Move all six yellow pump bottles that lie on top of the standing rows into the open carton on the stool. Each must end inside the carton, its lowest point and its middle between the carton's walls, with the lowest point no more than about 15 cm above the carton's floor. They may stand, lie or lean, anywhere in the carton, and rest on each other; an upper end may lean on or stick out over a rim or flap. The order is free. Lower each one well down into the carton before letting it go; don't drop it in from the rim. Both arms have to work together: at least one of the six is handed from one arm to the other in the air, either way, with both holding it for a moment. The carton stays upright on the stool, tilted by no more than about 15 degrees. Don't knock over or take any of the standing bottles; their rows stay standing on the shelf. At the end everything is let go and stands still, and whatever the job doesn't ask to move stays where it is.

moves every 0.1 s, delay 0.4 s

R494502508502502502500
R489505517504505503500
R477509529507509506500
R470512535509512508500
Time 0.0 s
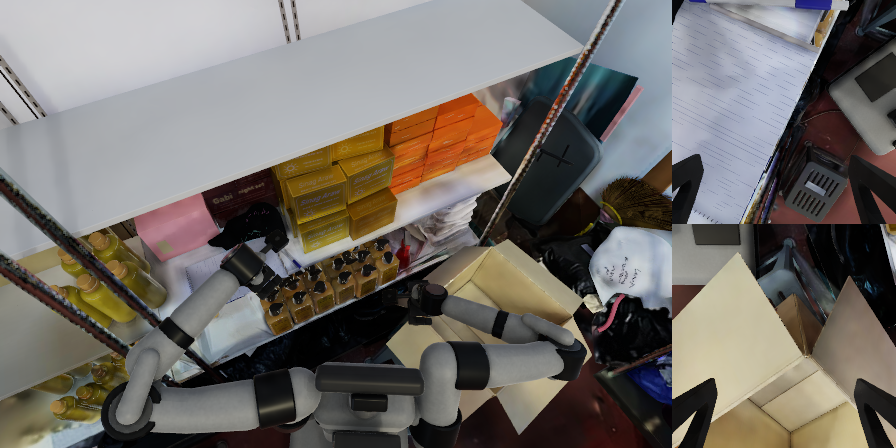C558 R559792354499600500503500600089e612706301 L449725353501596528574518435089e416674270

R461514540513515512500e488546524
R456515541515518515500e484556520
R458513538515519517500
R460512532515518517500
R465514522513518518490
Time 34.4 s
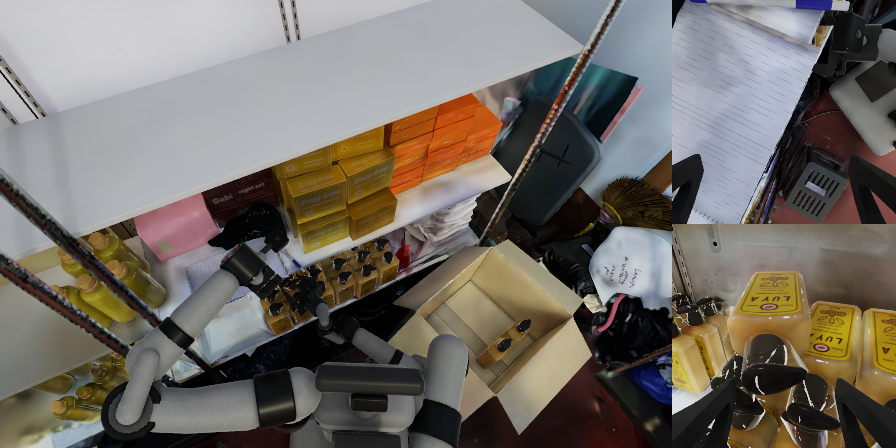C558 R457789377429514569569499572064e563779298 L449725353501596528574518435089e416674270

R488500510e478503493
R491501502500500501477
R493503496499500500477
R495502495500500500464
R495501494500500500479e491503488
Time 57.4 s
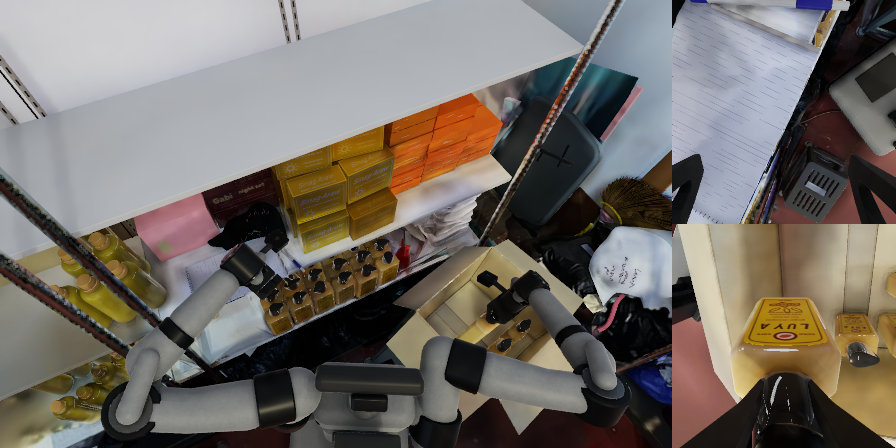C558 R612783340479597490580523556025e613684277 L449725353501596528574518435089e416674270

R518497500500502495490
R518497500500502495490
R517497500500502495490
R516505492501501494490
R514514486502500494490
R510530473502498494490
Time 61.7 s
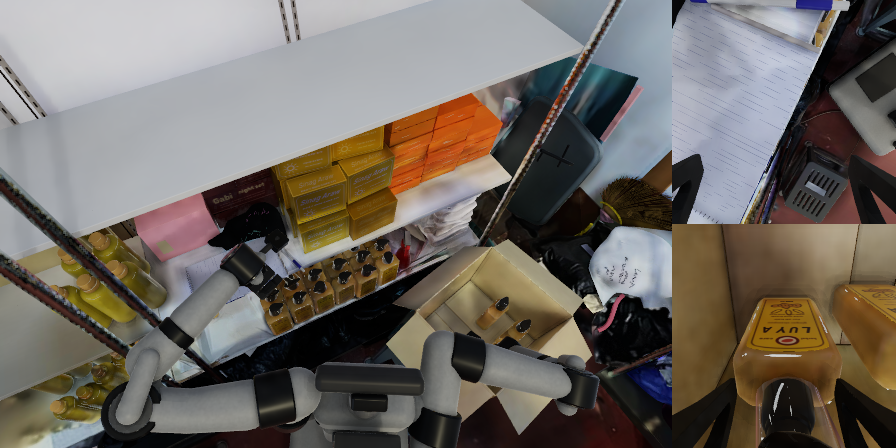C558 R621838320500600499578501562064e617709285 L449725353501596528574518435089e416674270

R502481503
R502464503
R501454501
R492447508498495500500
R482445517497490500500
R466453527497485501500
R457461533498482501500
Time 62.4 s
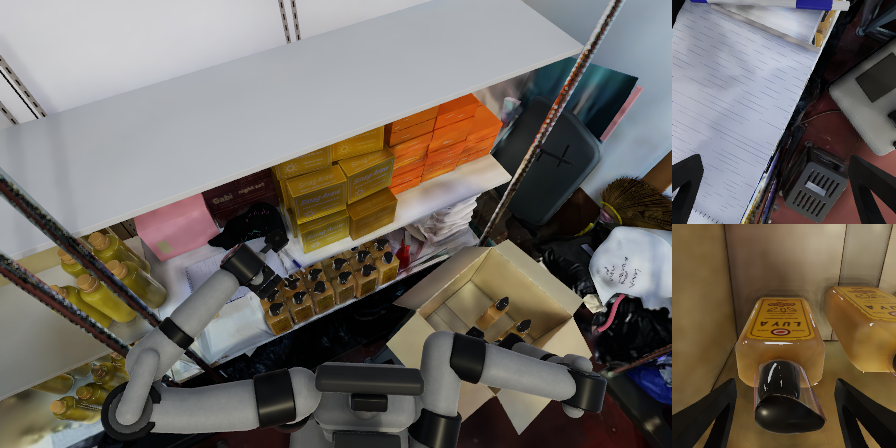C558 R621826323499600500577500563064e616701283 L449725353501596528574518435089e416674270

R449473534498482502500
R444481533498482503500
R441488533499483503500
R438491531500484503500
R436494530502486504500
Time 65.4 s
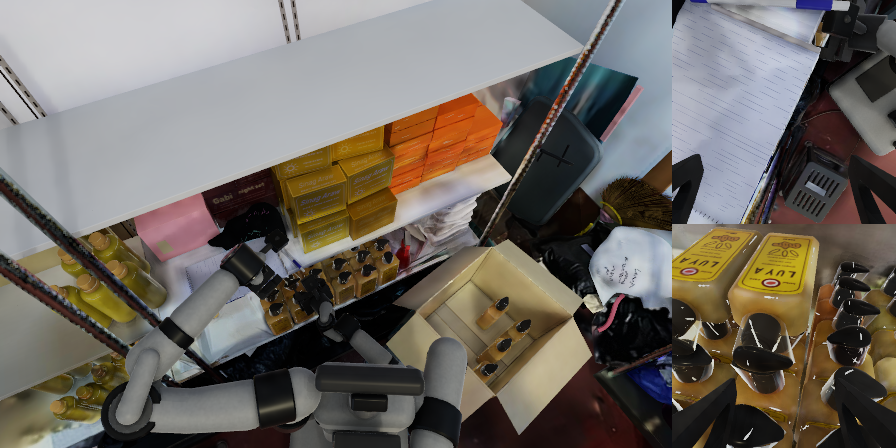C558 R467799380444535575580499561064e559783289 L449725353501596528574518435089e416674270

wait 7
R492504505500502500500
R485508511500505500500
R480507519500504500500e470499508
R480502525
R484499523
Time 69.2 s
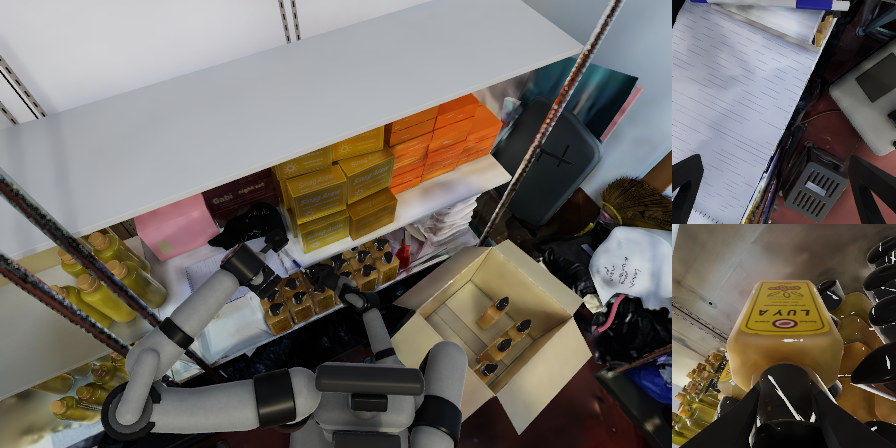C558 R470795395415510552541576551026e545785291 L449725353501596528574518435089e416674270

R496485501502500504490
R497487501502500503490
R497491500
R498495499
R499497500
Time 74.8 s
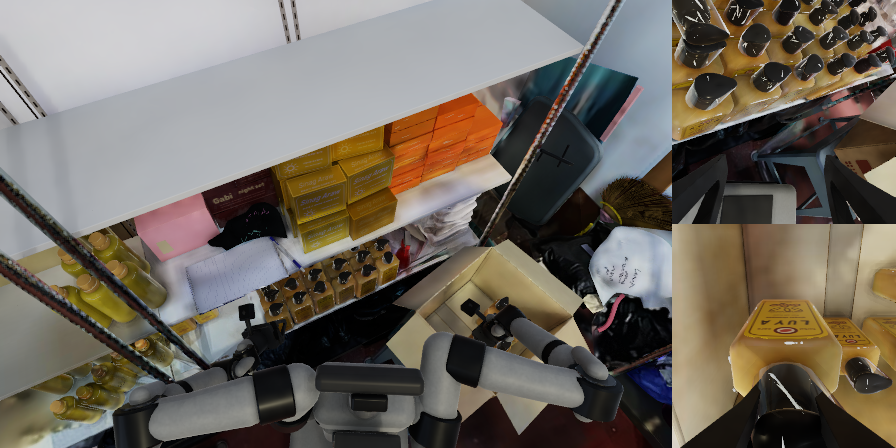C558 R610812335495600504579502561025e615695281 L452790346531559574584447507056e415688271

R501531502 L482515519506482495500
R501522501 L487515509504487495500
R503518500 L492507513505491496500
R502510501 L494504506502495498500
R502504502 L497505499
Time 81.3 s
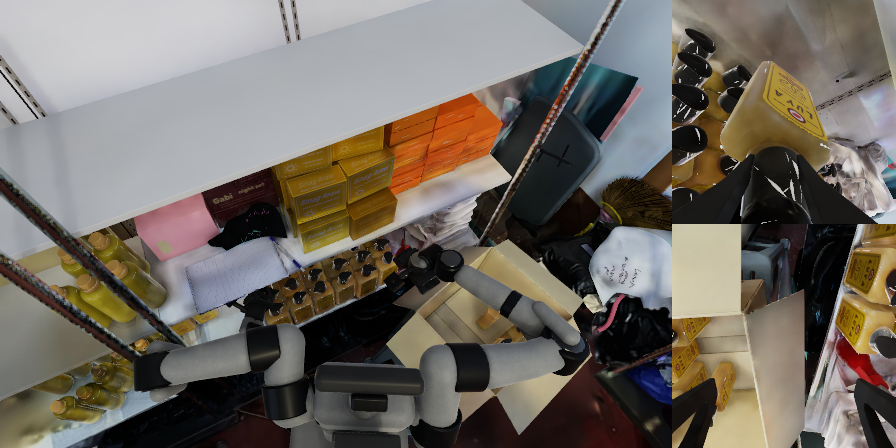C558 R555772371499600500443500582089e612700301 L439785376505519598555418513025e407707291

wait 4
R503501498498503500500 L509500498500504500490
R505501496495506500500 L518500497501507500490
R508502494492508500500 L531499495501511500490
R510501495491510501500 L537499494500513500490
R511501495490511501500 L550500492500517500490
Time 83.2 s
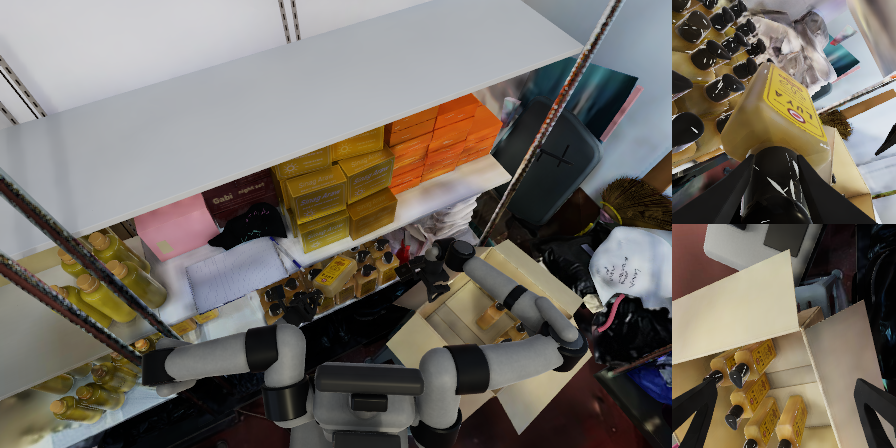C558 R564774363491594466470530591089e610698303 L489785365564519575553419476025e408715296

R497496506503499501500 L560495492501520500490
R499499503 L558495492501519499490
R499500502 L554496492501518499490
L546497493501516499490
Re495492501 L541497494501513500490
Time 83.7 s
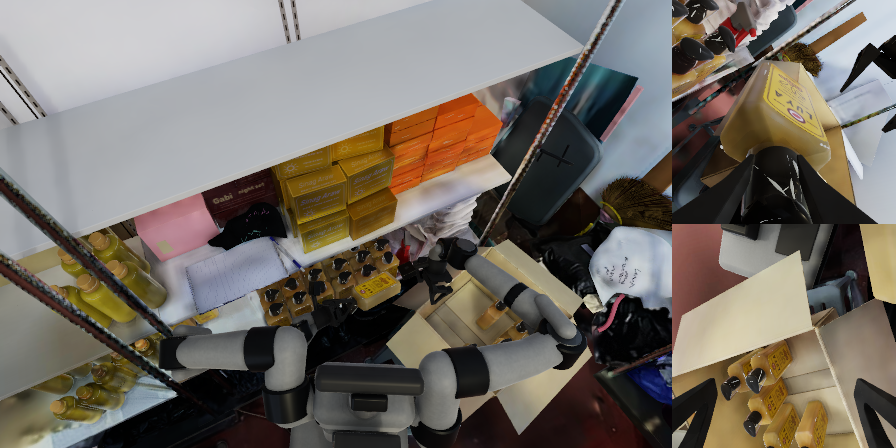C558 R565775362489592462475534591089e609697303 L516785359586520548542419459025e413722306

Re495490501 L532496496500510499490
R501498502 L527496496500508499490
R499498502 L515497498500504499490
R500501499 L507498499
L503498500
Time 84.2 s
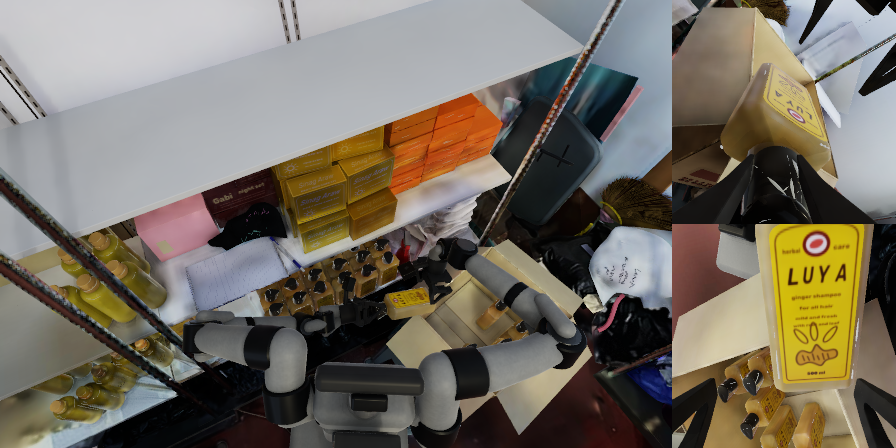C558 R565775362488592463475533591089e609696304 L535785355595520526531420449025e419729316

L502499501
L502499500
L502499500
L503498500
L502499500
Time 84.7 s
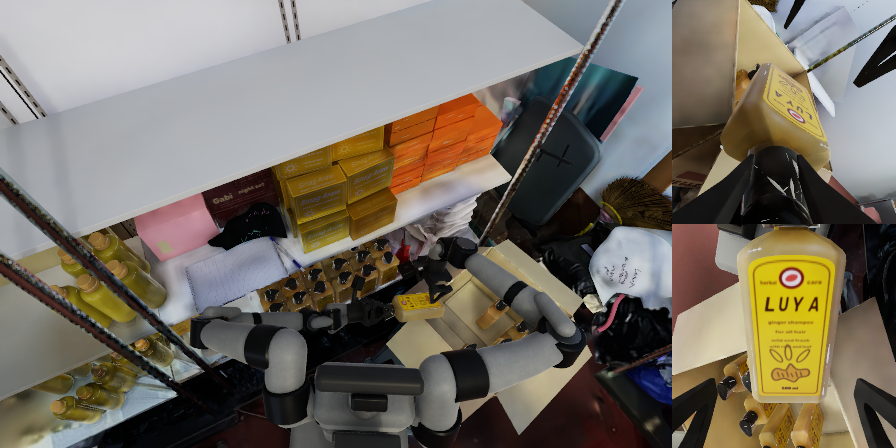C558 R565774363489592464475533591089e608695304 L540784354596520520528420447025e422731318

hold
hold
hold
hold
R500508498
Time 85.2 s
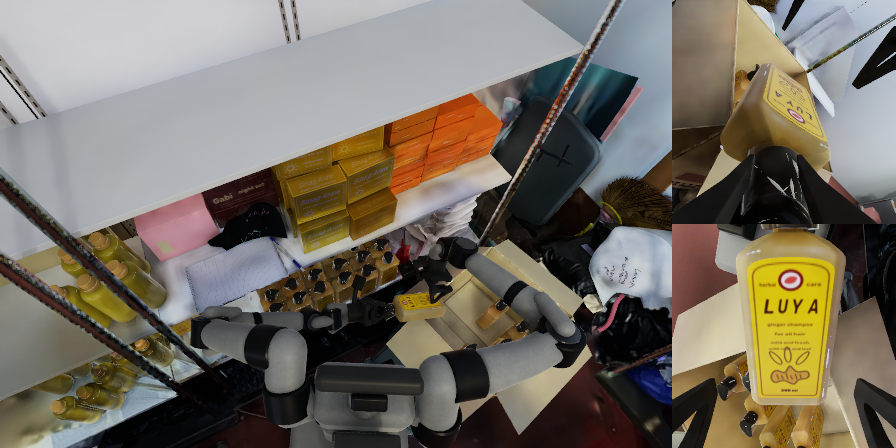C558 R565775362489592463475533591089e608695304 L540784354596520521528420447025e422731319

R499516496499500501500
R499525492
R498532488
R498531487
R498526489499501500500
R497520492
R498518492e498503503
R499513494e497501503
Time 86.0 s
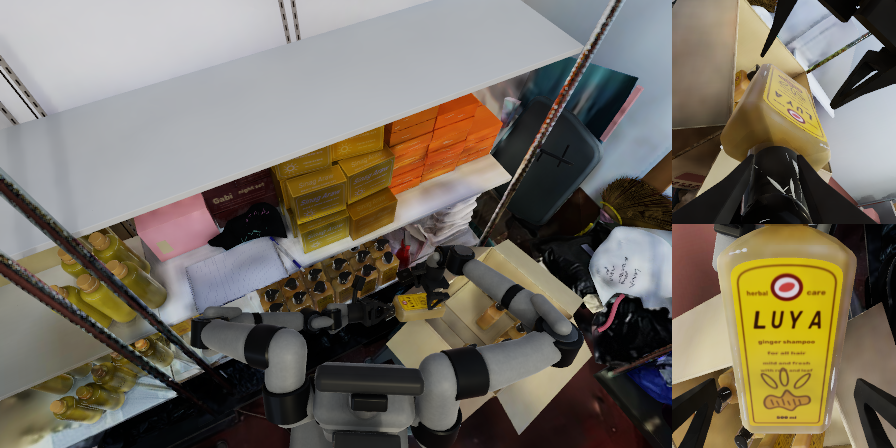C558 R564785359487592463475533591089e608698305 L540784354596520521528420447025e422731319

R500507497
R500500503501500499460
R500500501501500499460
R500500500500500500460
R500500500500500500460
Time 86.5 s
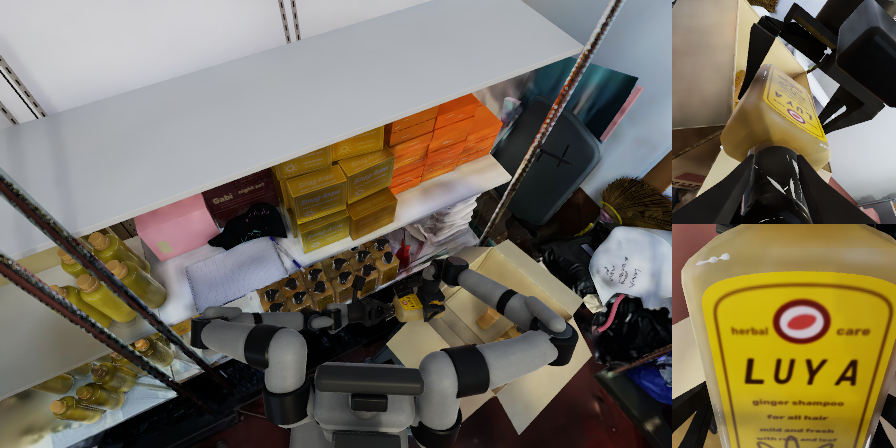C558 R563793355487592462474534591089e608700306 L540784354596520521528420447025e422731319

R501500500500500499460
hold
hold
hold
hold
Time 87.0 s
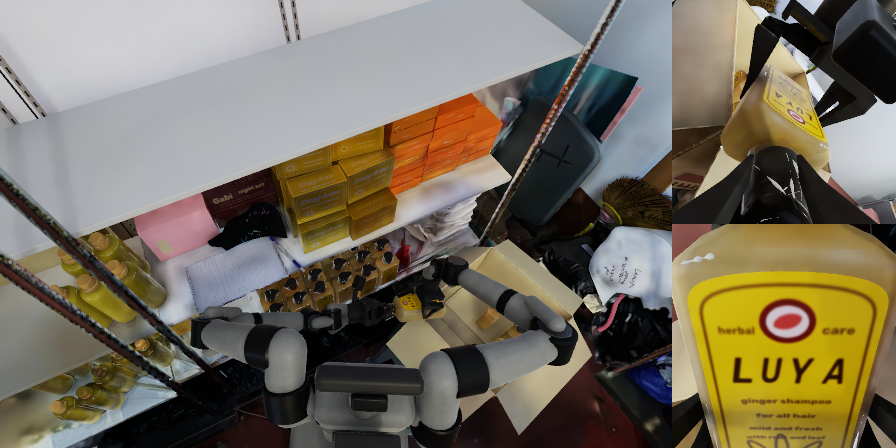C558 R563793356487592463474533591076e608700306 L540784354596519521528420447025e422731319

hold
L500500500500500500530
L500500500500500500530
L500501500500500500526
L497506498499500502507
R499498501 L497506499
L497505500
L498503500
L499502499
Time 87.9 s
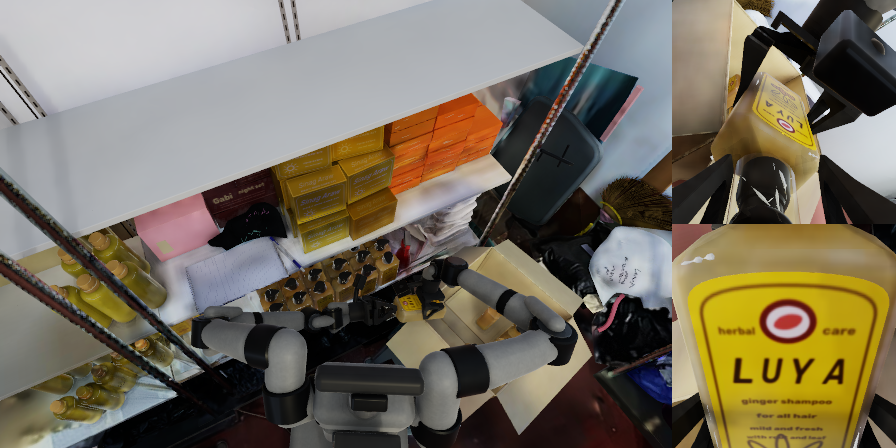C558 R563794356487592462475534591076e608700306 L541782354596517521526420447053e422731319

L499502499
L492500497
L485498496
R508495503 L475496493
R517492505 L469493492
R532489508 L467494492
R546489510502502499490 L469495493
R557499511504502499490 L476495493
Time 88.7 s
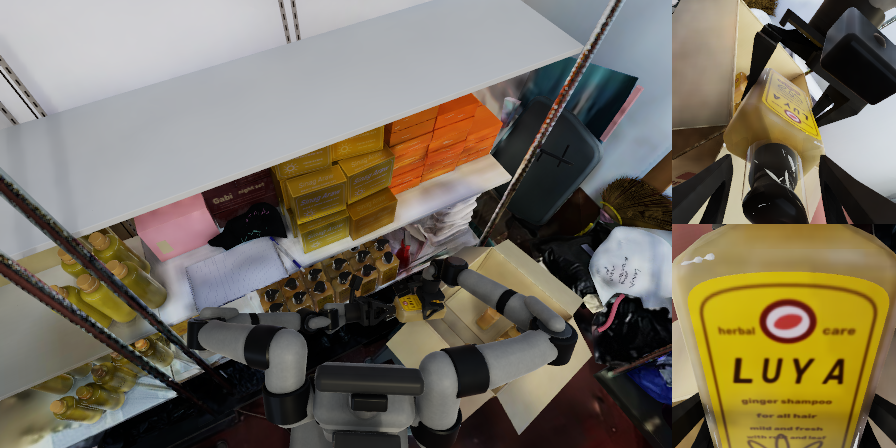C558 R563793356488592462475534591076e608700305 L537783353596519521527420447053e420728317

R562508512506501499490 L481495495
R563524510508502498490 L490497497
R559535507509502498490 L497498498
R548545504509501498490 L501498498
R542551504510502498490 L502498498
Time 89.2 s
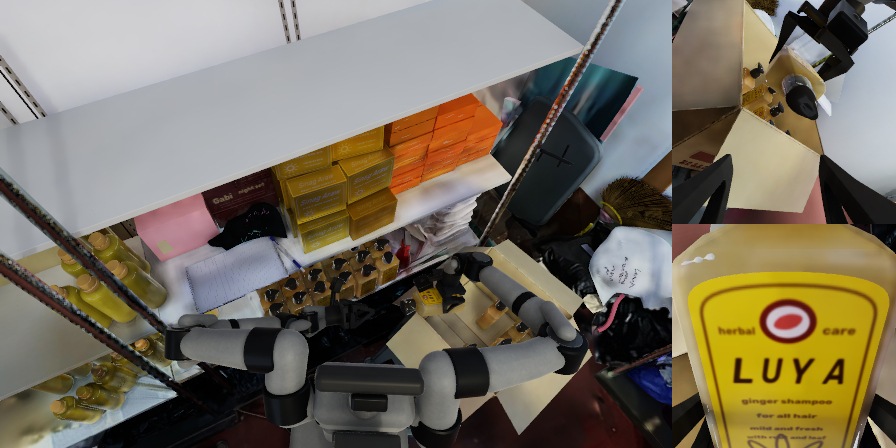C558 R585790361488594467474529592076e610699301 L522780351596519521528420447053e414718309

R530558503510502498490 L502498498
R521564502510502497490 L502498498
R507568500508501497490 L501499498
R501568500508501498490
R501567502507502498490
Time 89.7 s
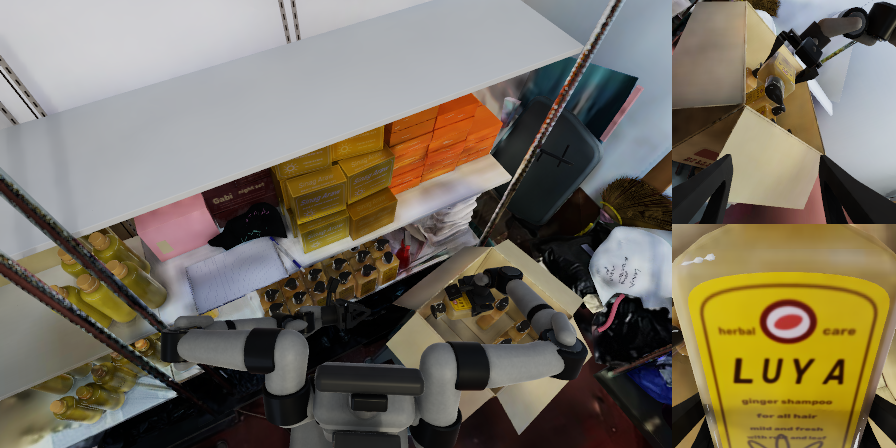C558 R610811364493599485480513597076e612707301 L521780351596519522528420447053e413716307

R503567502506503497490
R502563499504503498490
R498558494501503500490
R497550498501501500490
R496544503
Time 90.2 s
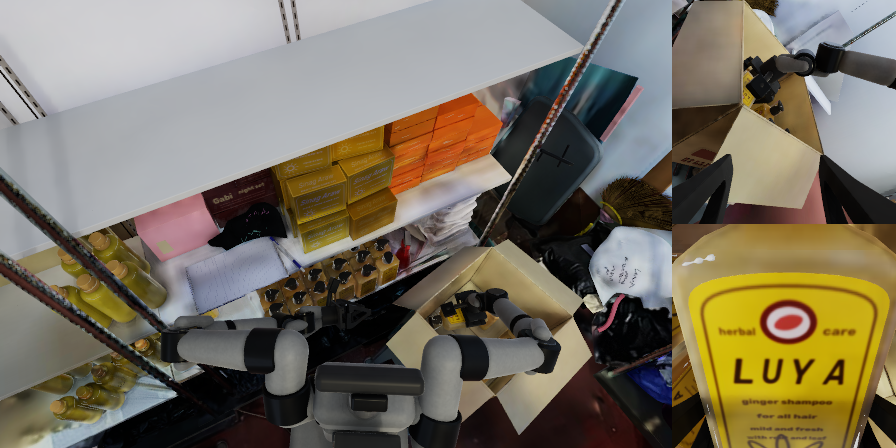C558 R613844366498600498482501598076e608727307 L521780350596519521527420447053e413716307

R493536503
R492532500
R491525494
R493519489
R495511491
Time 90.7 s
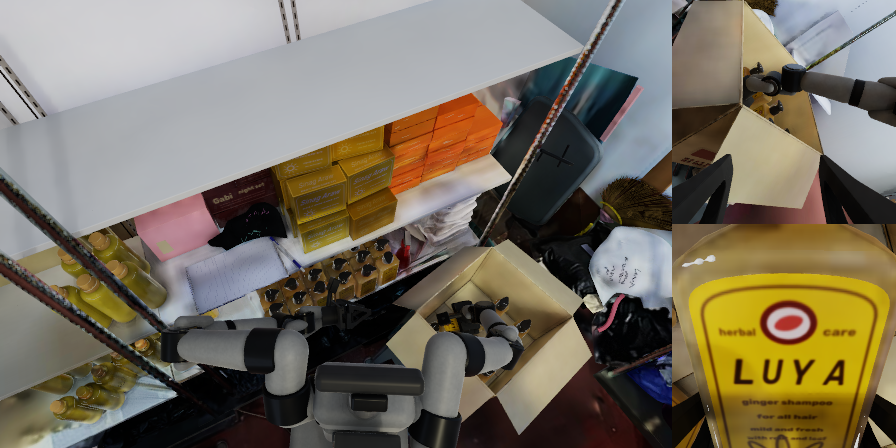C558 R615866368501600501485499599076e598746313 L521779350596519521527420447053e413716307

R499504497
hold
hold
R501500499500500501515
R501500499500500501515
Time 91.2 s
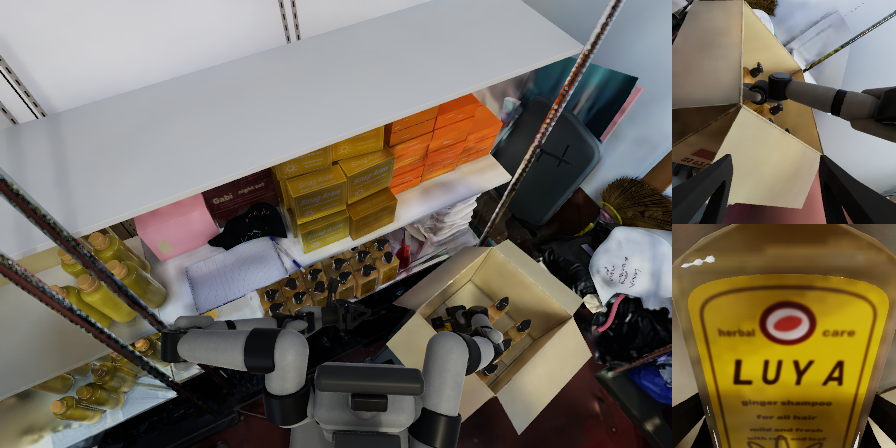C558 R612873366500600500485500599076e592754316 L521779350596519521527420447053e413716307

R501501498500499500514
R500502496
R500502496
R500502497
R500501498
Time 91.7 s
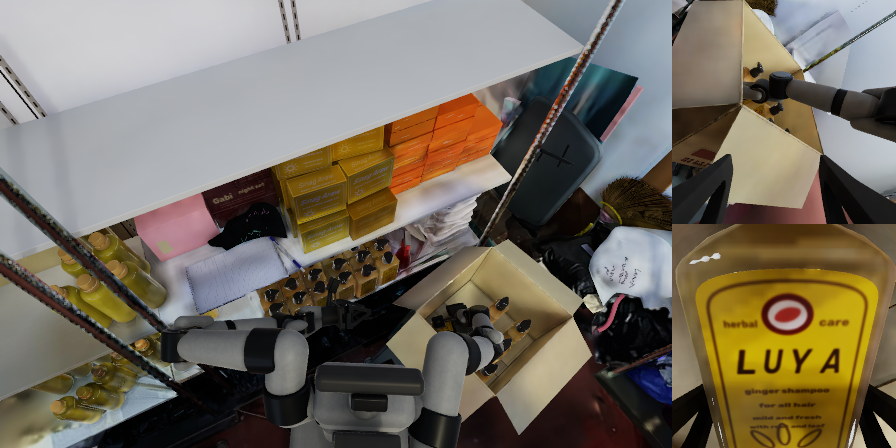C558 R612873367499600501485498599089e592754316 L521779350596519521527420447053e413716307

R500491500
R500483499
R504467504
R508455507
R510442507
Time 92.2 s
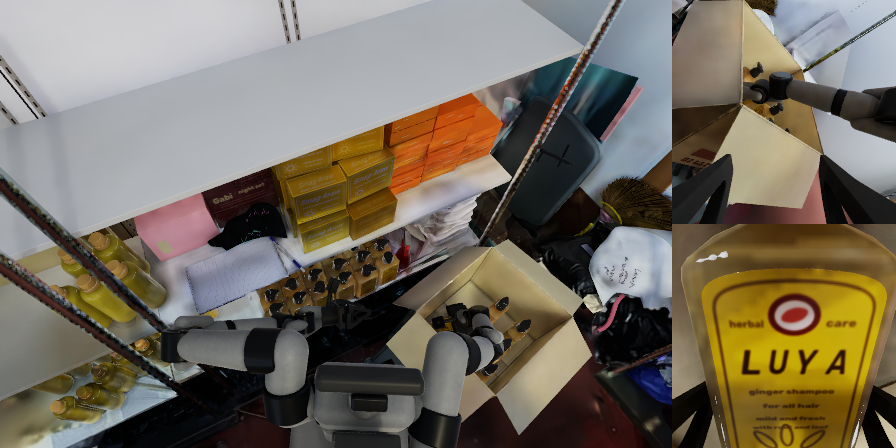C558 R611873365498600500483500599089e594750315 L521780350596519521527420447053e413716307

R510436504
R510433504
R509433503
R508434502
R507434501
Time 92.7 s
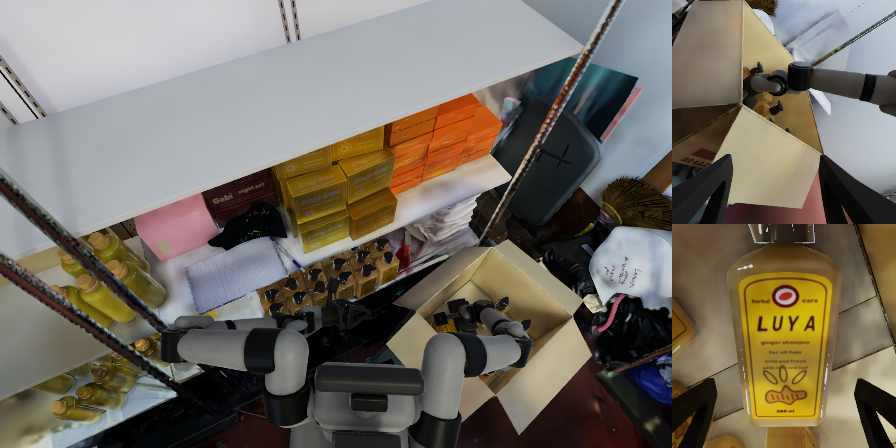C558 R610852365497600500482499598089e604732310 L521780350596519521527420447053e413716307

R508436500
R508437499
R510444497
R509449496
R509460494
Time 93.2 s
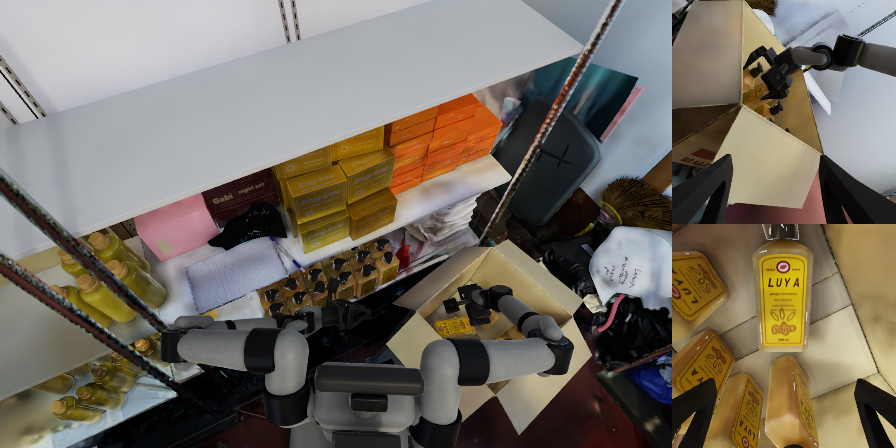C558 R612820366498600501482499598089e612709301 L521780350596519521527420447053e413716307

R508467493
R505483494
R500494497
R497501498
R496502497
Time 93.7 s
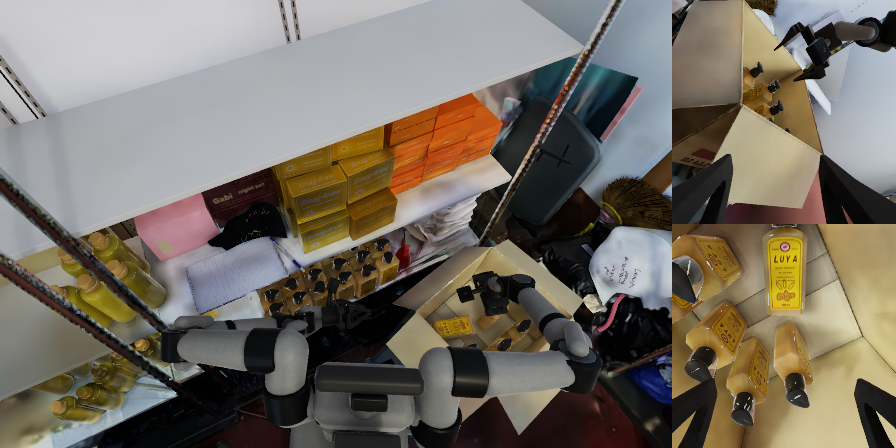C558 R617797364500600501484499599089e612695292 L521780350596519521527420447053e413716307

R496502497
R496502497
R497501498
hold
hold
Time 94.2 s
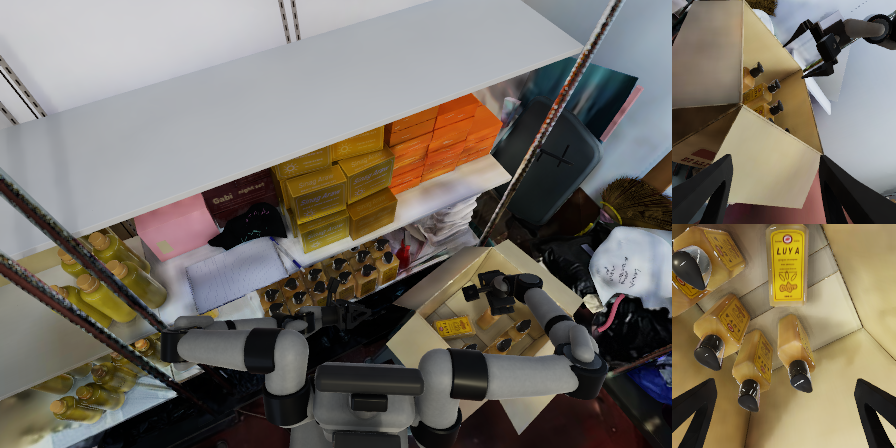C558 R619795363500600501484499599089e612693289 L521780350596519521527420447053e413716307

hold
hold
hold
hold
hold
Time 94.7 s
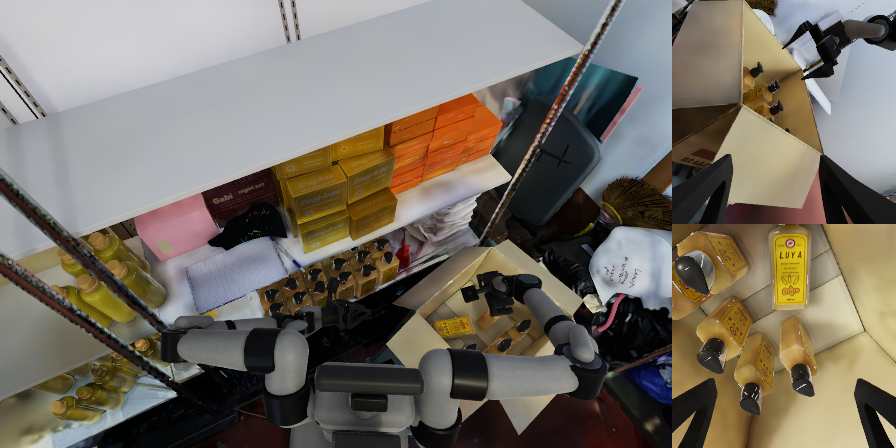C558 R618795363500600501484499599089e612693289 L521780350596519521527420447053e413716307

hold
hold
hold
hold
hold
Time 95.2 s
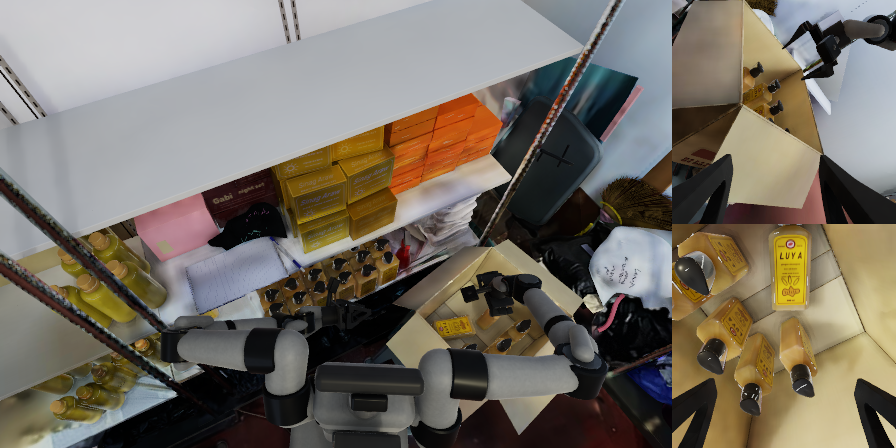C558 R618795363500600501484499599089e612693289 L521780350596519521527420447053e413716307

hold
hold
hold
hold
hold
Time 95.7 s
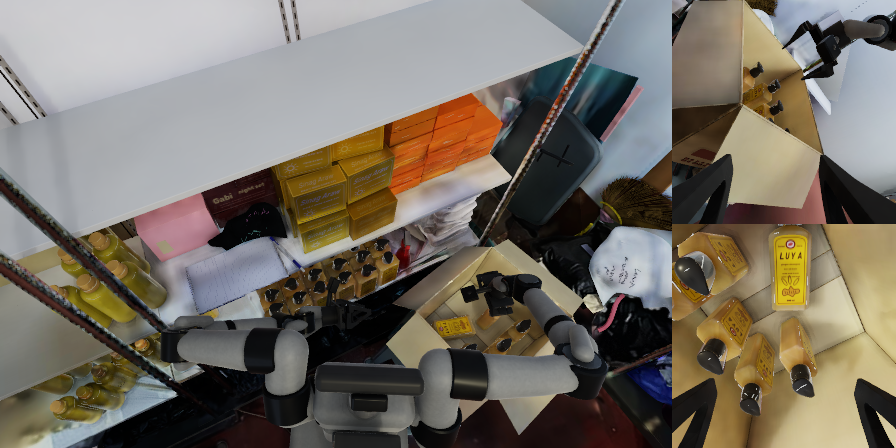C558 R618795363500600501484499599089e612693289 L521780350596519521527420447053e413716307

done
